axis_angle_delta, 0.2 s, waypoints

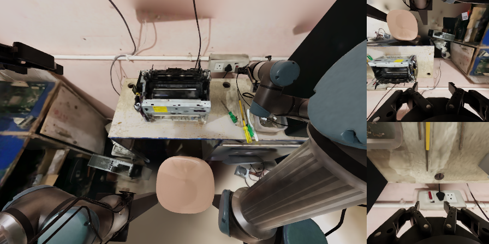R 674 -307 151, 76 0 -65, 0 100 0, 73. L 378 365 413, 46 1 -89, 0 100 1, 88. Camera 122 1 651, 43 2 -90, 2 -100 -1

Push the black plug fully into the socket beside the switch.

right position: -0.2 0.0 0.3; gripper: 8.8
left position: 0.0 0.0 0.0
